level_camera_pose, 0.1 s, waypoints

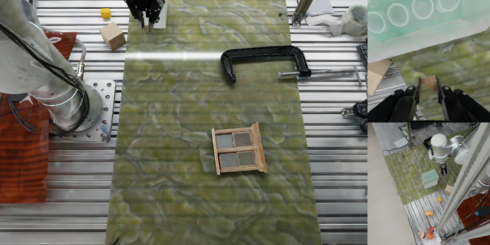R -124 716 605, -5 98 -19, 95 -1 -31, 21. Camera 818, 0 94 35, 100 0 0
R469679401495598481595499469021

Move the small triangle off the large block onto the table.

R489680400492598482591500457000
